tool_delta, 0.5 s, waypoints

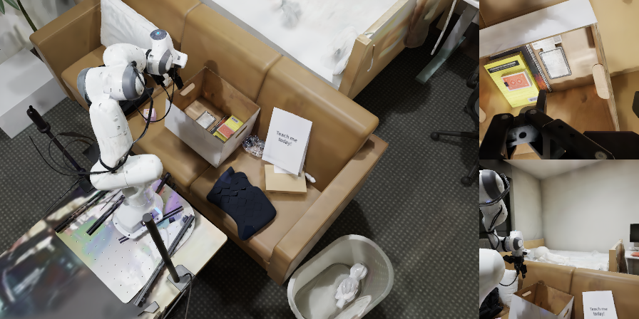R -317 1561 1236, 5 100 7, -55 -3 84, 88. Camera 1993, 0 89 46, 100 0 0

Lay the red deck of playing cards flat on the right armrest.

R334353532504509578501
